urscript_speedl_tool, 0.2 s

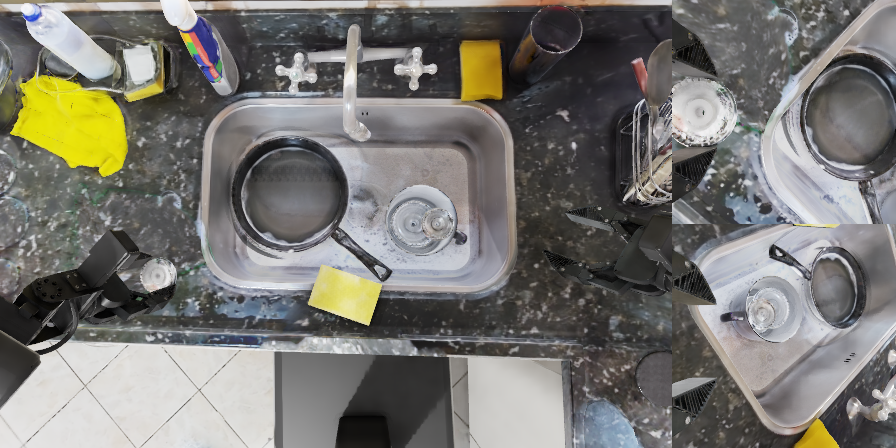R 310 736 78, -54 76 36, 54 -1 84, 67. L -356 791 12, 24 95 21, 68 -1 -73, 65. Camera 1017, -6 99 13, 100 6 0

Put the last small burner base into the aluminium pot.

speedl(in_tool([0.000, 0.000, 0.000, 0.00, 0.00, 0.00]), a=5) # right
rq_move(95) # right
speedl(in_tool([0.118, 0.061, 0.037, -0.14, 0.09, 0.25]), a=5) # left
rq_move(198) # left
